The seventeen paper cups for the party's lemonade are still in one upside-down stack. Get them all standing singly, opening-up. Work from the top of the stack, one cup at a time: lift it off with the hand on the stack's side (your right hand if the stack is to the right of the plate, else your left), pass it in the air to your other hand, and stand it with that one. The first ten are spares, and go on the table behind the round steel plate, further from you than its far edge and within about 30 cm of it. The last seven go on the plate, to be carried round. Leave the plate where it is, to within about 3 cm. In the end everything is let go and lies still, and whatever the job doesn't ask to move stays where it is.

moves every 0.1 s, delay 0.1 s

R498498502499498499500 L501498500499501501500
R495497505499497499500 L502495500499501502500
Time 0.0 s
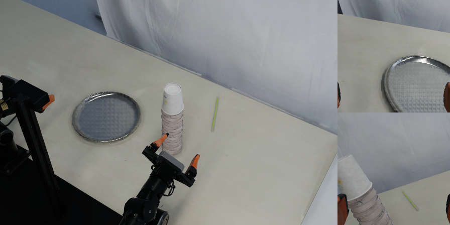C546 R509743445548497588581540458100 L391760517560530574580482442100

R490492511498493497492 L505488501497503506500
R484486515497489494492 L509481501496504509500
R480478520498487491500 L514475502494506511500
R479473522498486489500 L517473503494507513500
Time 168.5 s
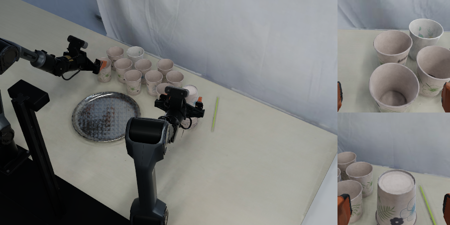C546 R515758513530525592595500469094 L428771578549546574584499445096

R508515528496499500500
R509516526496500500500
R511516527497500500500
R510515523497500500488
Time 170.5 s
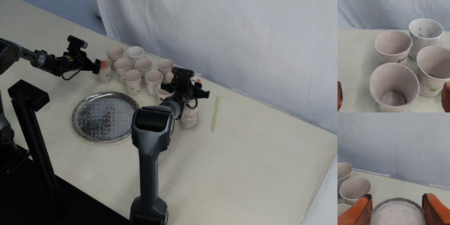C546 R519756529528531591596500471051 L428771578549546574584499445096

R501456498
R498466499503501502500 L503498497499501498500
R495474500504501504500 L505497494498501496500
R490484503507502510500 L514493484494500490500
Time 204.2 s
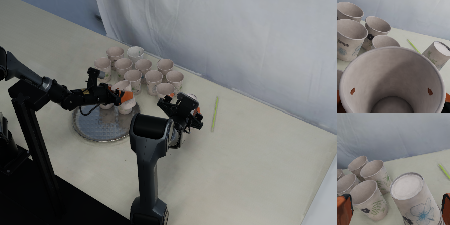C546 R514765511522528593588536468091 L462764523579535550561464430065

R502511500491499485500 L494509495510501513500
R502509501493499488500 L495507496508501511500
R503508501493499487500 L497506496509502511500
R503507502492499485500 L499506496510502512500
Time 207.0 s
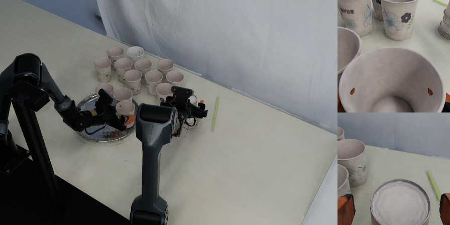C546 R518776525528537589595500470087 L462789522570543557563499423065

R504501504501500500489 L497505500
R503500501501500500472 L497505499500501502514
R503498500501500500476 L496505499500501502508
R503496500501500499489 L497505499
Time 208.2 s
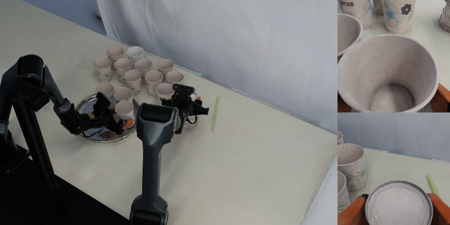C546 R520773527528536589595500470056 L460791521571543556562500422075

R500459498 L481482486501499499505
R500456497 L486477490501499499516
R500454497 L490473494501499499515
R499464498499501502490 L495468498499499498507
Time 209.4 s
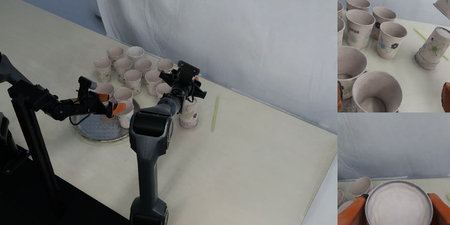C546 R516749528523531592588533467055 L454766516577536553563468429096

R481507501509501522490 L509466503484497482500
R482508501508501522490 L510467504484497482500
R482509502508501522504 L512468504485497481500
R483509502508501522500 L517473506485496481500
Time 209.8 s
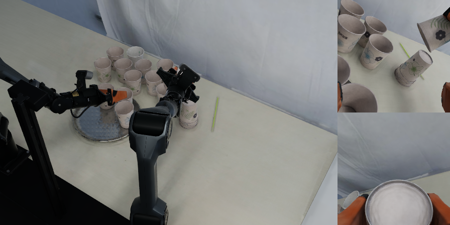C546 R511749529519525595576557470055 L456758517581530551558444440096

R483509501508501521490 L521478509485496481500
R483508501508502522490 L523484511485496481500
R483508501508502522504 L523489511485496481500
R484508501508502523500 L520491510485496481500
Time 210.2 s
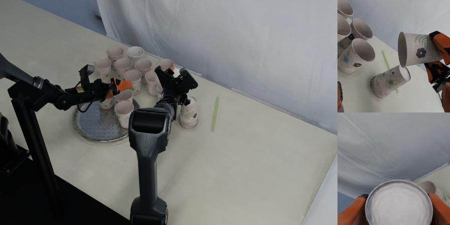C546 R506749530515519597560576476055 L462753519584523550548424455096

R485508500508502522490 L518491509485496481500
R486508500508502522490 L516491509486496480500
R487508500508502522504 L515491508487496481500
R490508500505502516500 L510491506491497486500
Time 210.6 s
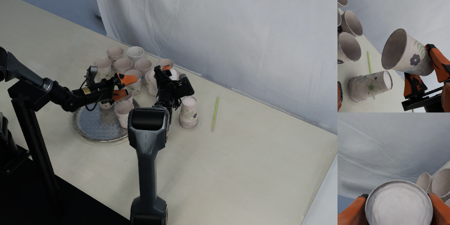C546 R502750531514512598539590484055 L467753521585516550533410472096

R491508499505502515500 L509491506491497486500
R491508499506502517490 L509491505489496485500
R493508498504501514490 L508492504492497488500
R494508498505501515504 L507492504491497486500
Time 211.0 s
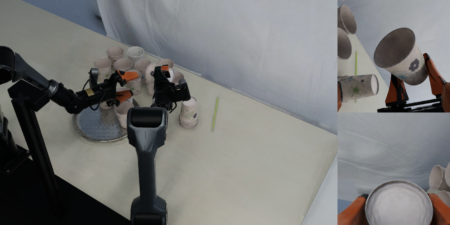C546 R499750532515506599522597491055 L469753523585510552521403485096

R493508499506501517500 L508492504489497485500
R493508499506502517500 L508492504489497485500
R493508499504502515490 L508492503490497486500
R495508498502501509490 L505493503495497491500
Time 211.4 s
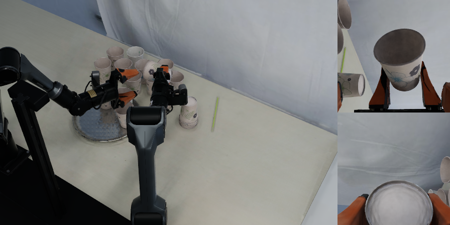C546 R497750532515501599507600498055 L471753524584506554509400496096

R497508498500500504504 L503493502498498495500
R498507498 L502494502500499497500
R498508497 L503494501
R498508497498500500490 L503494501
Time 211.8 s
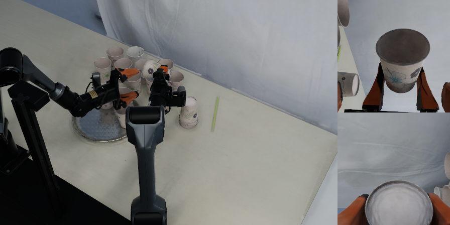C546 R496750532516499599499600501055 L472753524583503555503400501096

R498508498 L502494502
R498506498498500500504 L502495501
R499504499 L501497501
R499503499499500500490
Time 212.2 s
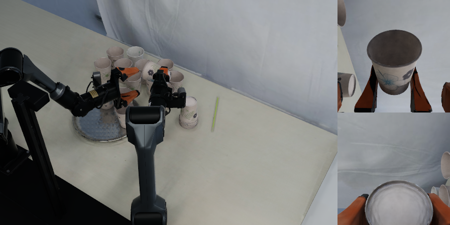C546 R496751532516500599499600500055 L472751524583502555501400501096

hold
R500501500500500500504
hold
hold
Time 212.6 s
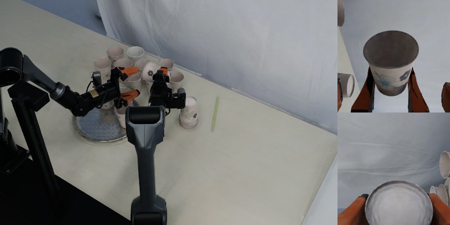C546 R496752531516501599499600499055 L472751524583501555501400501096

R500499500500500500490
hold
R500499500500500500504 L506500505
L511500509
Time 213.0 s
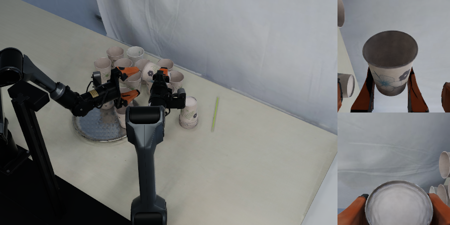C546 R496752532516501599499600499055 L473751525583501555501400501096

L521501517
L528502524
L524503521
R500500500500500500490 L523503518
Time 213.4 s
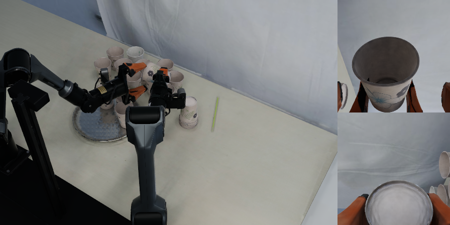C546 R496752532516501599499600499055 L480750530583500556499400500096

L524504517
R500500500500500500504 L521503514500500502486
L515503510500500502486
L507503505500501502471
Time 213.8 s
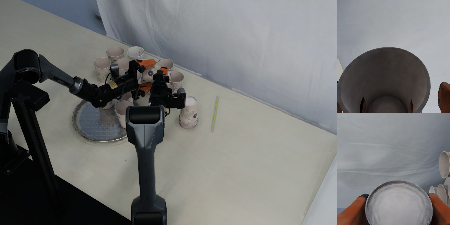C546 R496752532516501599499600499055 L487751535583500556500400500086

R500500500500500500490 L502503504499500501478
L500502503499500501490
R500501500500500500504 L500499503500500500495
L500499503500500500495
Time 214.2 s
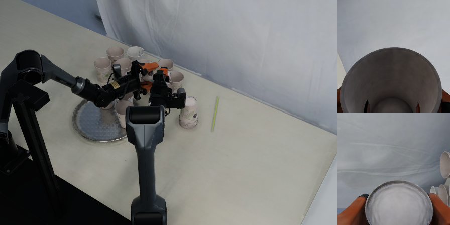C546 R496752531516501599499600500055 L488752536583501556501400501066

L500499503500500500495
R500501500500500500537 L499499503500500500505
R500501499500500500537 L499499503
R500501492499500497524 L493500503501501502500
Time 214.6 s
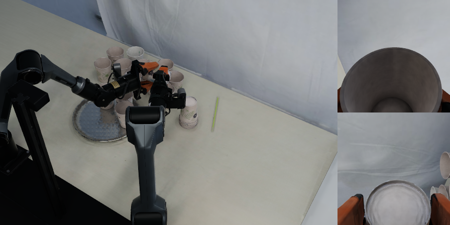C546 R496752531517501599499600500077 L488752537583501556501400500066

R501501485498500495505 L489501503503502504500
R503499477495499489500 L476502503507503509500
R504495473494498484500 L465503503511503514500
R508495471492497480500 L459503497514504517500
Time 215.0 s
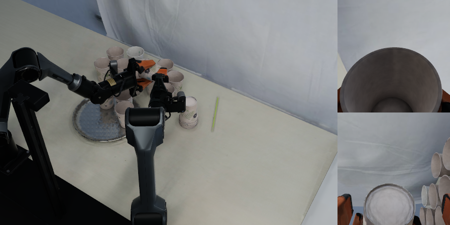C546 R496753526516504599506600495091 L483751539583503555506400496066

R512498472491497478500 L457503491515504519500
R519500477490497478500 L458504485515505519500
R524501481490497478500 L458505484516505519500
R527502484489497478500 L458508484516505519500
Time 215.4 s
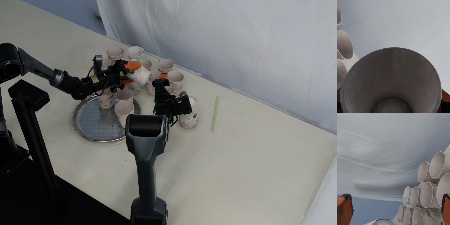C546 R501752518514510599528595486091 L470751537584510553524405479066

R527503485489497478500 L457510484516505520500
R524510487489497477500 L460514485515504520500
R521517489489497477500 L463518485515504519500
R516523491489497478500 L469522487515505519500
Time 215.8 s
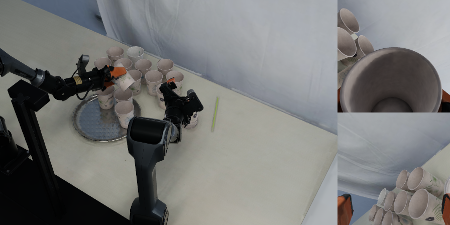C546 R509754513514518597551583478091 L456753533584518551541417462066

R512527493489498478500 L472522489516505519500
R509529495489498478500 L478521491516505519500
R508528496489498478500 L481521492516505519500
R507523497490498479500 L484519493515504519500
